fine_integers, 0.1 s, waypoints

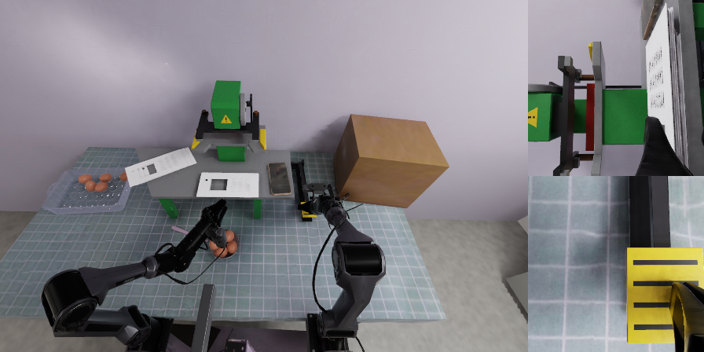R 416 -289 85, 47 1 -88, 2 -100 -1, 0. L 338 58 218, 85 -52 1, 1 0 -100, 33. Camera -69 -65 893, 63 -2 -78, 0 -100 3
41622,-28862,8534,-30394,-284,-7517,0,33837,5837,21754,-8884,15946,-15970,3313

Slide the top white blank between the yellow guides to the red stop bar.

41586,-28784,8584,-30406,-249,-7736,0,33792,7588,21692,-8972,15982,-15961,3256
